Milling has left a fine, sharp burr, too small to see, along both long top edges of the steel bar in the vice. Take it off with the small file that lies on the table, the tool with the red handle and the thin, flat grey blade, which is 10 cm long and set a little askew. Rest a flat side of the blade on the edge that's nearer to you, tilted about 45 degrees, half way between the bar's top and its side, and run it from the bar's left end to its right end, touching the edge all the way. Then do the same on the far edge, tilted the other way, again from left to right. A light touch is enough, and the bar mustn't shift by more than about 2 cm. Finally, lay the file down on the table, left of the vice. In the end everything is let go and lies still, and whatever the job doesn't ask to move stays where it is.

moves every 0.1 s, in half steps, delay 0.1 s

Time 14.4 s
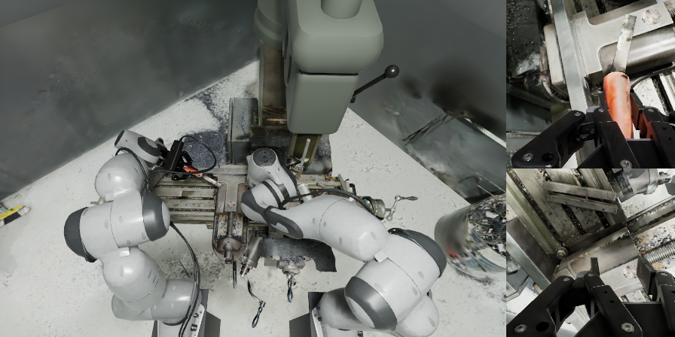C559 R504753373494599513446508416043e570643273 L436762404564577503473526407026e423648304

R564496481504506502500 L448494522518508503490
R566496481502506504500 L448494524518508503490
R565494483502508504500 L448496526518510503490
R561494483504508502500 L448496526518510503490
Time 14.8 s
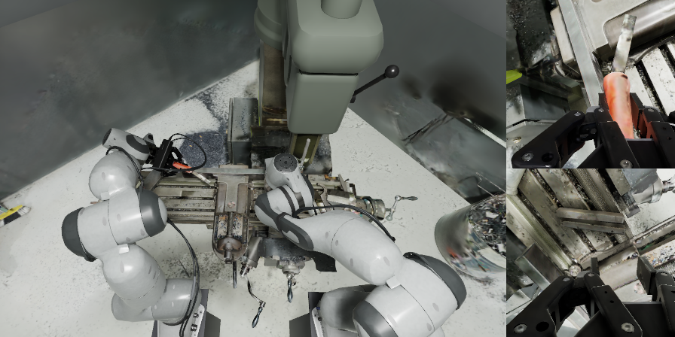C559 R518752369493599515441508420043e572643261 L424761409562578510466537414026e421649305

R561496483504508502500 L448496526518508503490
R565498485502506504500 L448496526518508503490
R565496489502506504500 L448500524520508503490
R565494489504508502500 L448502526520508503490
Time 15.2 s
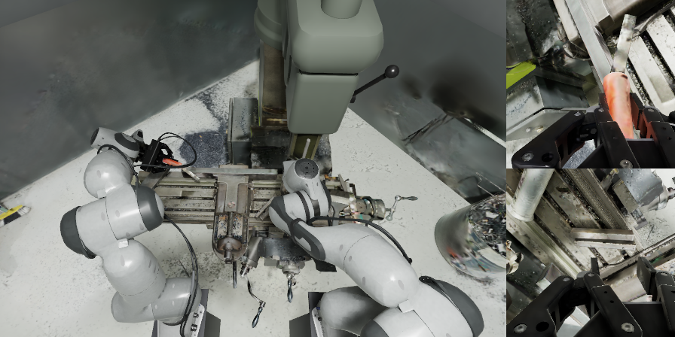C559 R532751367492598518436509424043e575644251 L413760414560578517460548422026e418651308

R565496487504508502500 L448506528520508503490
R567498487502508502500 L450508530520510503490
R567498489502506502500 L458514529518510501490
R565496491502506502500 L464520525516508501490
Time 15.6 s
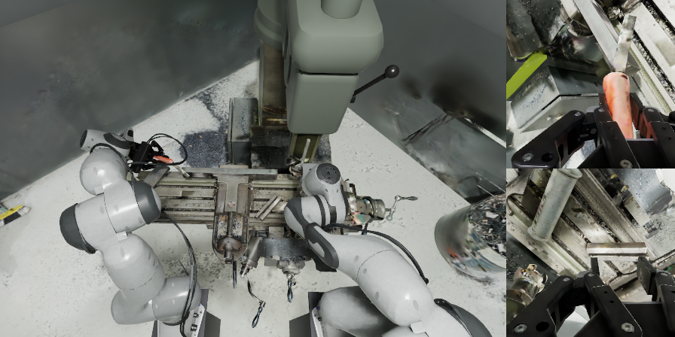C559 R546750365492598520431509428043e578646242 L402761420559577524454557432026e415653312

R567494489504508502500 L478522522512504501490
R563496491502508502500 L491522519506502500490
R541498493 L499514512
R532500496500502500500 L499510512
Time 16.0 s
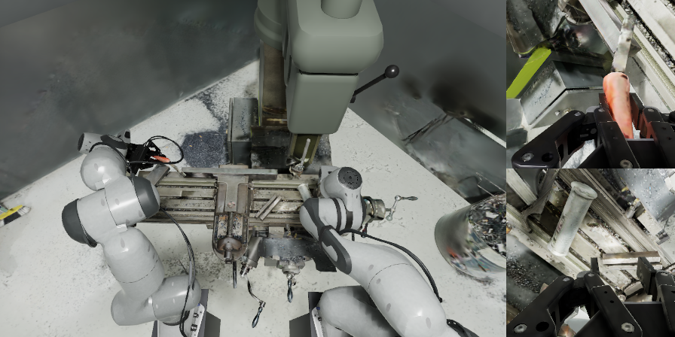C559 R558749363491597523427509433043e579649235 L398765424560575527451561438026e413656317

R532498496502504500500 L499508510
R536498495 L501510510
R520500496 L499508508
R516500497 L500504506
